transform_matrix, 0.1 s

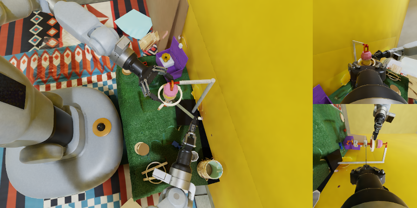R 597 -103 209, 49 87 1, 1 -2 100, 1. L 521 -2 253, 66 -69 -31, -72 -69 -1, 88. Camera 422 -247 848, 7 34 -94, 98 -19 0
right matrix: -0.872 0.009 0.489 0.597 0.489 -0.019 0.872 -0.103 0.017 1.000 0.013 0.209; gripper: 0.001
left matrix: 0.207 -0.723 0.659 0.521 -0.226 -0.690 -0.687 -0.002 0.952 -0.007 -0.306 0.253; gripper: 0.088

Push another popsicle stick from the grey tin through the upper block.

right matrix: -0.873 0.009 0.488 0.595 0.488 -0.021 0.873 -0.100 0.018 1.000 0.014 0.212; gripper: 0.000
left matrix: 0.208 -0.723 0.658 0.521 -0.226 -0.691 -0.687 -0.002 0.952 -0.006 -0.307 0.253; gripper: 0.077
